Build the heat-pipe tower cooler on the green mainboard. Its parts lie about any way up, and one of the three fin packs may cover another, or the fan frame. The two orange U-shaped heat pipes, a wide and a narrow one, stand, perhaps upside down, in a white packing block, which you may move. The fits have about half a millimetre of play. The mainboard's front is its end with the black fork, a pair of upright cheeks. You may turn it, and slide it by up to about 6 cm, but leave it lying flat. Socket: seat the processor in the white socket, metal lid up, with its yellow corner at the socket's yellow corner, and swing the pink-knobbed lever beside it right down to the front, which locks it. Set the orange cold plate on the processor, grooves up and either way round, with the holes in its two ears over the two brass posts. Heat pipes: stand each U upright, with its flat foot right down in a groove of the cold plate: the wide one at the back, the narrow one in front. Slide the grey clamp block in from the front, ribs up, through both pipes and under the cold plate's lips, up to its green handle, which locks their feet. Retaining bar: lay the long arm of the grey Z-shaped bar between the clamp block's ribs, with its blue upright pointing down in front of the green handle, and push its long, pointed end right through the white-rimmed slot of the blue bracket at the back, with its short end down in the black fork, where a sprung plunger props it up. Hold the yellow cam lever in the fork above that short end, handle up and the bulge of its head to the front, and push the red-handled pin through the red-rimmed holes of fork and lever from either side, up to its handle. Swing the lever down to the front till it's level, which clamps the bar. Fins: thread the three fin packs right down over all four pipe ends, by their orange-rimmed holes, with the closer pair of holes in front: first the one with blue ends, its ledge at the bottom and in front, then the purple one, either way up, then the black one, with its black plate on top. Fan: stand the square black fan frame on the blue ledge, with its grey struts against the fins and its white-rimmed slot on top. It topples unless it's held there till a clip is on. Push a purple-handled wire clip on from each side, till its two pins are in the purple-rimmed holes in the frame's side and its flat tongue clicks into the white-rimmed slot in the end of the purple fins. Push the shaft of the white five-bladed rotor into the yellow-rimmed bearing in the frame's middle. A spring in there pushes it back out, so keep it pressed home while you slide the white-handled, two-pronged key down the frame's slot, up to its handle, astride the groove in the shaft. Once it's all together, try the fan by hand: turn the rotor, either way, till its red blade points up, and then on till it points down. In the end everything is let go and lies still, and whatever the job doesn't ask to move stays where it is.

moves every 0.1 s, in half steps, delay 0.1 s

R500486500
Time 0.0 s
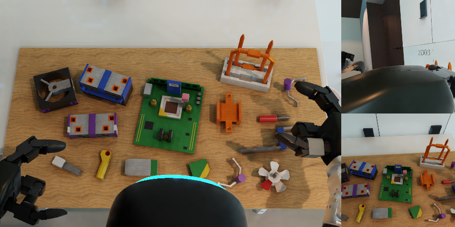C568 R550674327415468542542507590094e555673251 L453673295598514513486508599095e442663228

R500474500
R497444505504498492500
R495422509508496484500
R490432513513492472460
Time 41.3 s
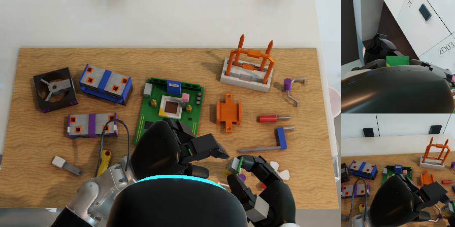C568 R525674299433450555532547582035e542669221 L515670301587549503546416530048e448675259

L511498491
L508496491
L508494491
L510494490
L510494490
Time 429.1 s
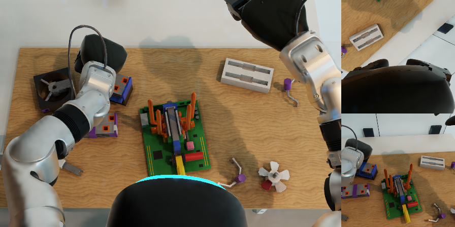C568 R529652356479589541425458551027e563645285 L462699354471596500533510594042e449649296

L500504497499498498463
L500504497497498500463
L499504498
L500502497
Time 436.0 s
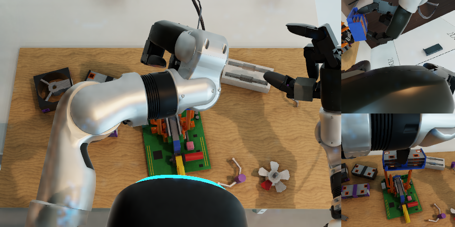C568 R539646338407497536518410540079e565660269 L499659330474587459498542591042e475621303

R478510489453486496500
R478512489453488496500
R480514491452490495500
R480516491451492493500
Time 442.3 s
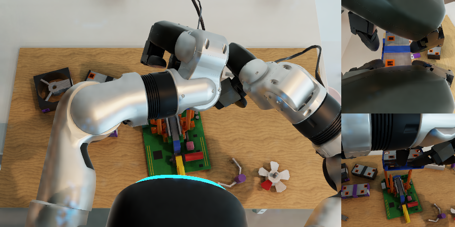C568 R507662330414548484501532595043e559635290 L499659330474587458498543590057e475621303

L500500503503500500512
L500500503503500500509
L498500501501500502507
L498500501501500502506
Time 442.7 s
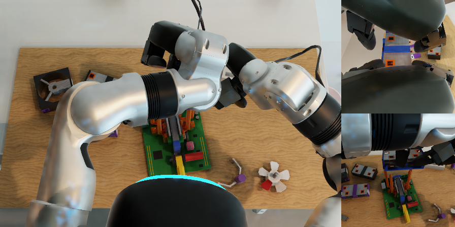C568 R507662330414548484501532595043e559635290 L499659330474587459498542591067e475621303

L498500501500500500505
L498500501500500500505
L501494504
L503486507
L508472514
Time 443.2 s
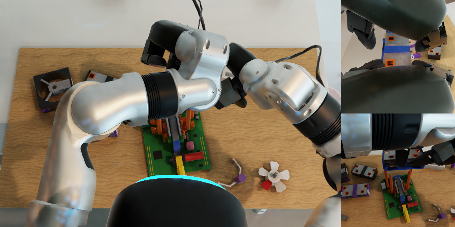C568 R507661330414548484501532595043e559635290 L499658331473588460498541591069e476621302

L511462517
L512458518
L511458520e529472485
L506474513e521478488
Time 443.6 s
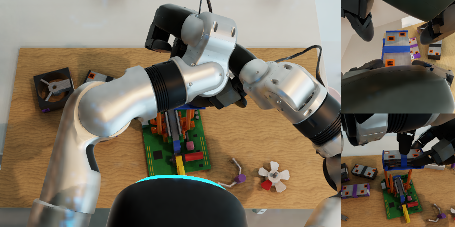C568 R507661330414548484501532595043e559635290 L502652334473588461498541591069e478618301

L498490507
L494504502
hold
hold
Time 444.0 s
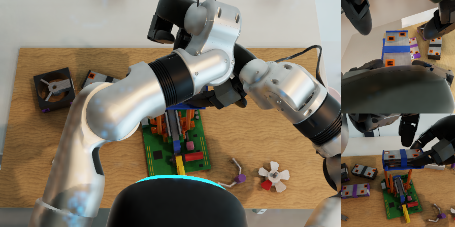C568 R507661330414548484501532595043e559635290 L502650335474588460498541591069e481616300

hold
hold
hold
hold
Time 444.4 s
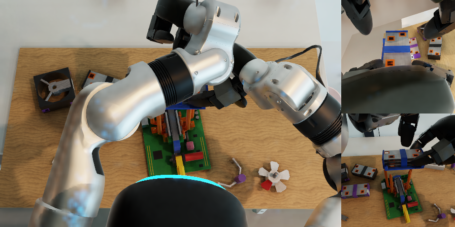C568 R507661330414548484501532595043e559635290 L502650335474587459498542591069e481616300

hold
L504490505
L506478511
L497476518509510493500
L485482522520518484500
L478496517525528480500
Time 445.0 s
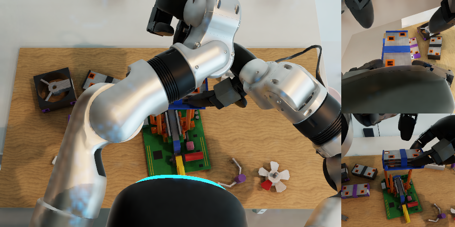C568 R507661330414548484501532595043e559635290 L500646339476590465502537593069e478615300

L483506511527532479500
L483508508528532478500
L485508507530532476500
L486504508531534478500
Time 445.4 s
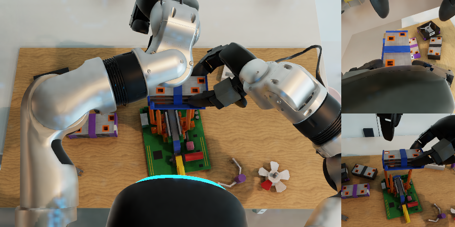C568 R507661330414548484501532595043e559635290 L494649341483597482521522595069e462617302

L487502510533534477500
L487500510533534474500
L489498509533534474500
L489494509534534475500
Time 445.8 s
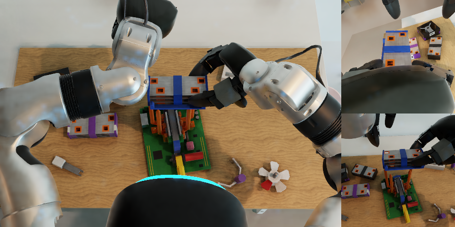C568 R507661330414548484501532595043e559635290 L489653343494600499538503593069e448624300

L489490512536534474500
L489490512536534474500
L487490510533534474500
L487488510533534474500
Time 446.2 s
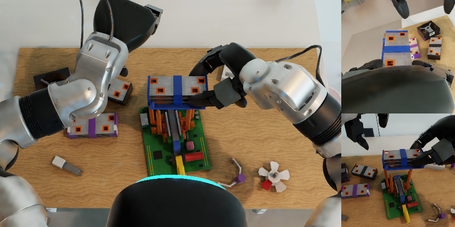C568 R507661330414548484501532595043e559635290 L484656345506599514550484585069e438630295

L486488511534534473500
L487490513533534474500
L486488511531530475500
L492484509525522480500
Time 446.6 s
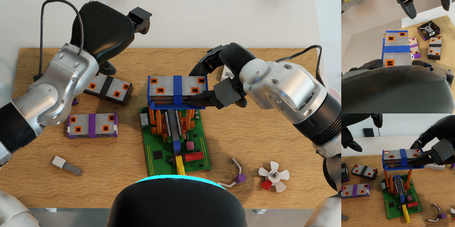C568 R507661330414548484501532595043e559635290 L479658347525592529562462569069e431635287

L492484506520518484500
L494484505517514486500
L489488506516514488500
L488488507516512488500
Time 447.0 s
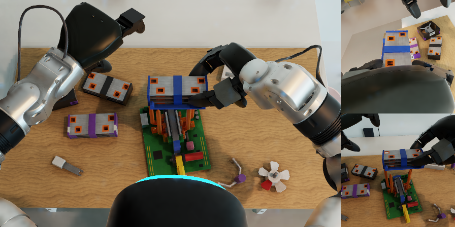C568 R507661330414548484501532595043e559635290 L477659348535587534564451559069e429636285

L489488506514510489500
L494488505514510489500
L494486505513510490500
L498486504509506493500
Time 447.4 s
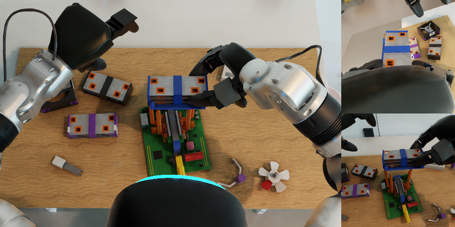C568 R507661330414548484501532595043e559635290 L475659349540584537565446553069e429637285

L501486502506504495500
L504486499503502495500
L504486499503500495500
L504486499503500495500
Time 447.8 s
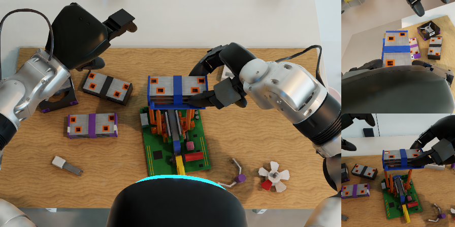C568 R507661330414548484501532595043e559635290 L475659349541583537566444551069e429637285

L504486499503500495500
L503486500
L501492502
L500496500
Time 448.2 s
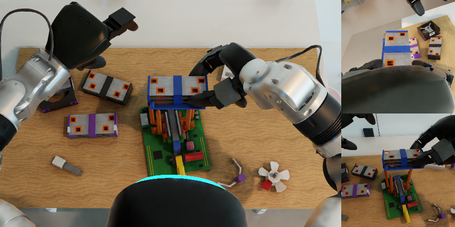C568 R507661330414548484501532595043e559635290 L475658349543582539565442550069e429637285

hold
hold
R496502501511494501490
R493504503525486503490
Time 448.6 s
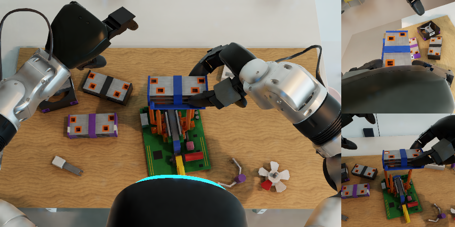C568 R507661330414548484500531595043e560635290 L475658349543581539564442550069e429637285

R489506506535480503490
R487508506537480501490
R487512506537480501490
R488518504532482502490
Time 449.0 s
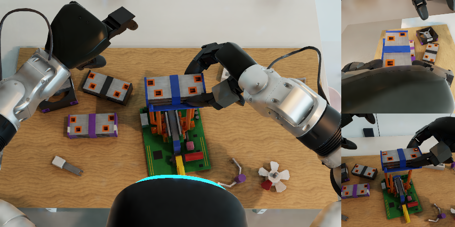C568 R505662331414549485491514599043e562637288 L475658349543581539564442550069e429637285

R493516503525486503490
R493514501516492500490
R497514500507496499490
R497518500
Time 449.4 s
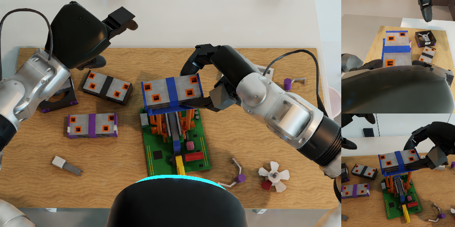C568 R504665332415551486484501599043e563640286 L475658349543581539564442550069e429637285

R497520500
R500514500
R500508500
R497504500
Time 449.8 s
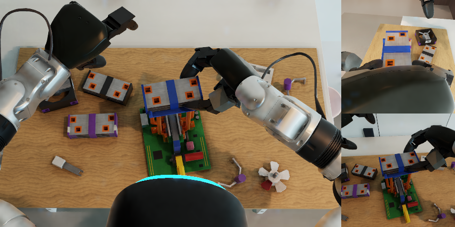C568 R504667332415551485483501599043e563641286 L475658349543581539564442550069e429637285

R499504498
R499504498
R499504498
hold
hold
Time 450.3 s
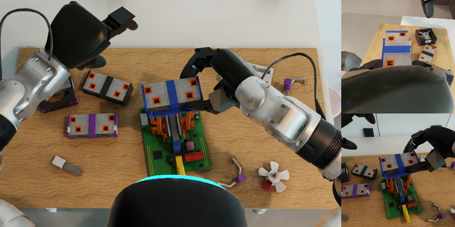C568 R504667332415551486484501599043e563641286 L475658349543581539564442550069e429637285

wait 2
R499504498
R500508500
R500510500501500502490
R498510501
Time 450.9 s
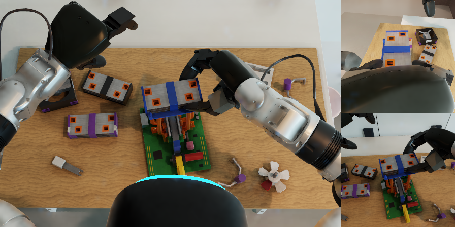C568 R504668331415550485483500599043e563642285 L475658349543581539564442550069e429637285

R501510502
R502508503
R502510503
R502510503
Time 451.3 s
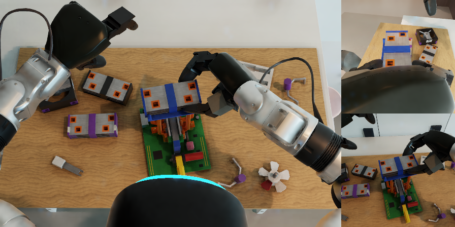C568 R504670331415550486483499599043e563643285 L475658349543581539564442550069e429637285

R503514500
R503516498
R503516498
R502516496494500499490
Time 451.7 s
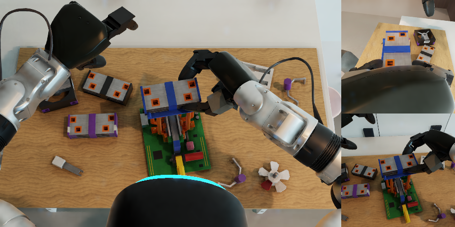C568 R504670332414549487483497599043e563643285 L475658349543581539564442550069e429637285

R503516495493500498490
R503516495493500498490
R503516495493500498490
R503516495493500498490
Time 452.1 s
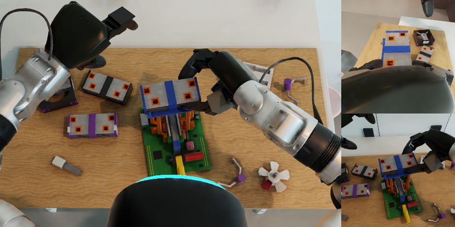C568 R504670333414549487483496598043e563643285 L475658349543581539564442550069e429637285

R505514493493500498490
R505514493493500498490
R502510493493500498490
R505506493493502498490
R505502493493502498490
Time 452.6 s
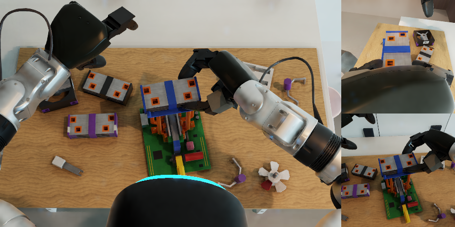C568 R504670332414549487483496598043e563643285 L475658349543581539564442550069e429637285

R502498493493500498490
R503496495
R503492498
R504492499
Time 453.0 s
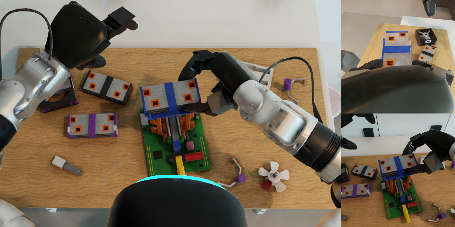C568 R504669331415550485483500598043e563643285 L475658349543581539564442550069e429637285

R504492502
R502494503
R502494503
R502494503
R502494503
R502494503
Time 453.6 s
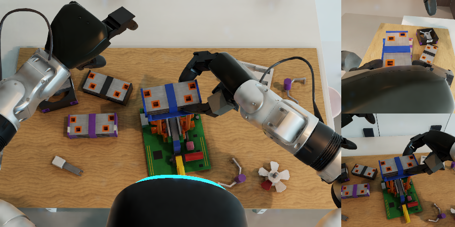C568 R504669331415550485483501598043e563642285 L475658349543581539564442550069e429637285

R500494503
R500494503
hold
hold
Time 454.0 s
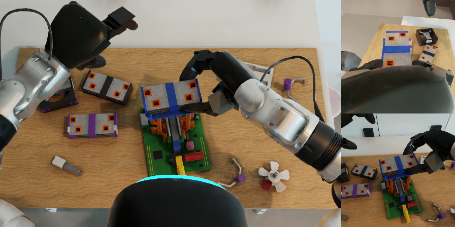C568 R504669331414550485483501599043e563642285 L475658349543581539564442550069e429637285

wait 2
R503500498
R505502496
R503504495
R501508494
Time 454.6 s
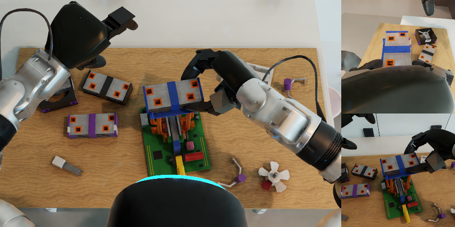C568 R505669331415550486483500599043e564642285 L475658349543581539564442550069e429637285

R499510496
R499512498
R499514498
R499516498
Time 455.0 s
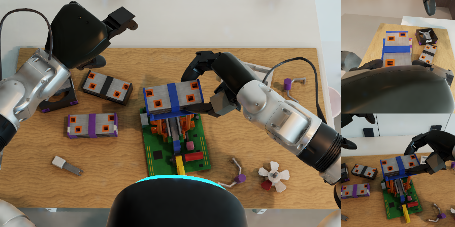C568 R505669331414549485483500599043e564642285 L475658349543581539564442550069e429637285

R498512497
R498510497
R498508497
R498506497
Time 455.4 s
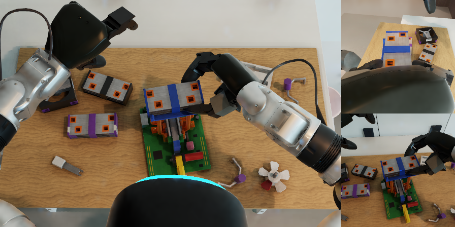C568 R505670331414549485483500599043e564643284 L475658349543581539564442550069e429637285

R499506498
R499506498
R499506498
R499504498
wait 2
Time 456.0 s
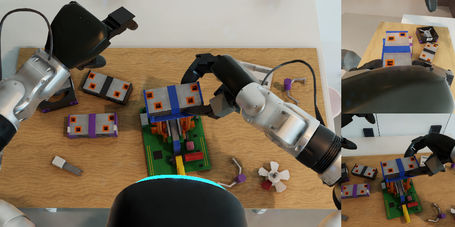C568 R505671331414550485483500599043e564644284 L475658349543581539564442550069e429637285

hold
R500518500
R500536500
R501548502
R500548503
R500548503
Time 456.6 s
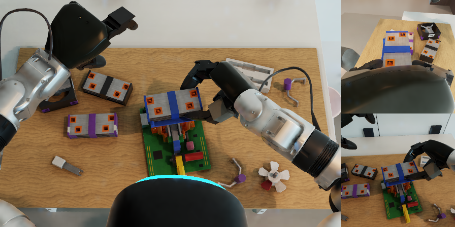C568 R505677331414549485483501599043e563646284 L475658349543581539564442550069e429637285

R501548504
R502532503
R501526502
R500526500502498499490
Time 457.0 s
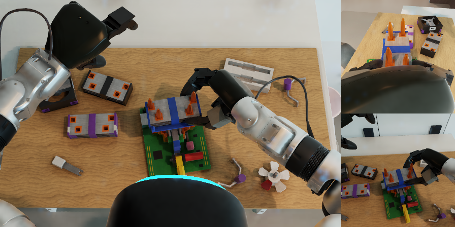C568 R505685331414549485483500599043e561650283 L475658349543581539564442550069e429637285

R500530500
R500522500
R500516500
R500516500
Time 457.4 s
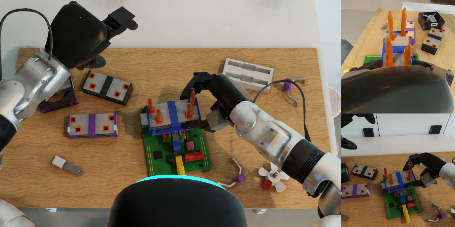C568 R505689331415550485483500598043e560652282 L475658349543581539564442550069e429637285

R502518499
R502518499
R502518499
R500514500
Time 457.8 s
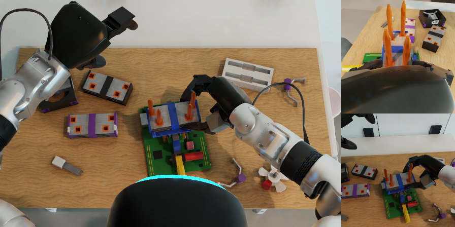C568 R505691332415550485483500598043e560653282 L475658349543581539564442550069e429637285

R502512499
R502506499
hold
hold
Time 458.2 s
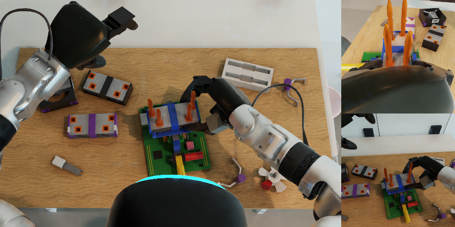C568 R505693332414550485483499598043e559654282 L475658349543581539564442550069e429637285

R500502500499498498523
R500502500500498500523
R502502499500500500518
R499498498501500502512
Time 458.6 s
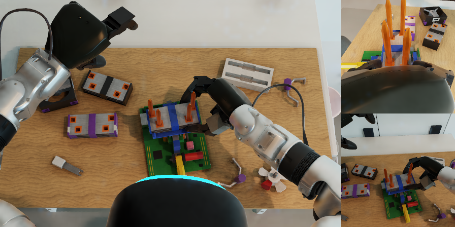C568 R505693332415550485482500598049e559654282 L475658349543581539564442550069e429637285

R506496501500500500509
R514492502500500500507
R521488504498500501506
R522482505498500501505
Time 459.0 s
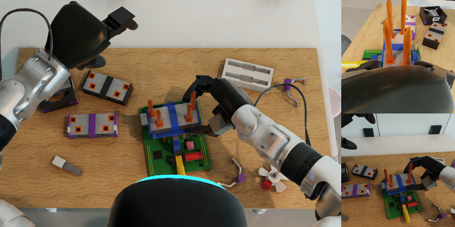C568 R507693332415551485482500598055e560653282 L475658349543581539564442550069e429637285

R519482505500500503505
R511486504
R508488504
R510488503
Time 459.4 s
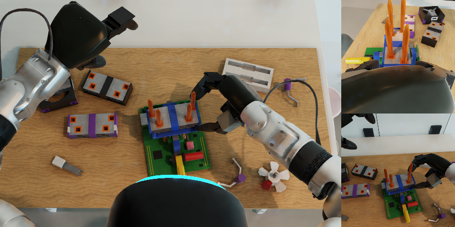C568 R510691332415551484482500598055e562652281 L475658349543581539564442550069e429637285

R514488504
R514486504
R511486504
R507488505
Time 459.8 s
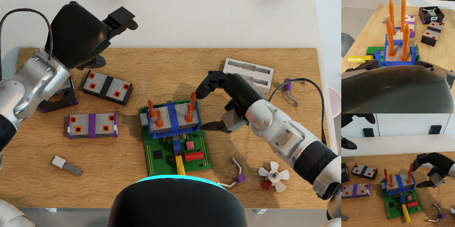C568 R512690333415551485482500598055e563651281 L475658349543581539564442550069e429637285

R501492504
R500492503
R500494503
R500494503
